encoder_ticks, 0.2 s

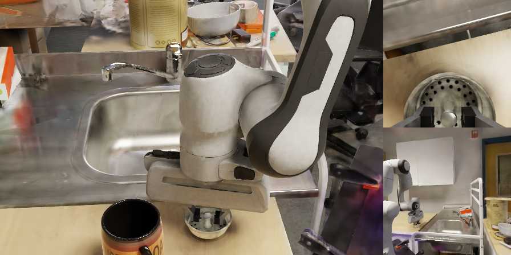R joints 26 10 5 -152 -4 162 151, 356 220 185, 0 0 -100, -95 -31 0, 26. Camera 95 757 751, 40 -74 -54, -88 -48 0
2344,2165,2106,315,2006,3894,3771,26

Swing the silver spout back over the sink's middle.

2337,2086,2109,315,2035,3817,3740,56
